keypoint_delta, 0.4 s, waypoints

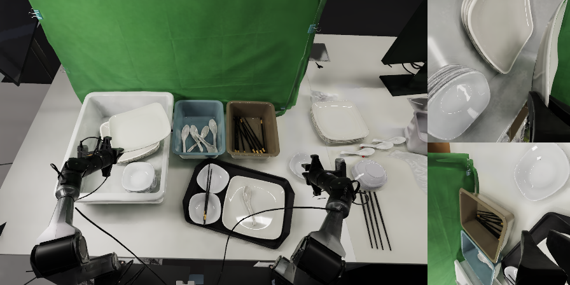R 367 858 446, -12 73 68, 15 69 -71, 27. L -328 837 502, 29 64 71, 13 -76 63, 4. Camera 1039, 2 84 55, 100 -3 0

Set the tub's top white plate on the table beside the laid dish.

R429463499433477491453490499 L545481533563488471555483484
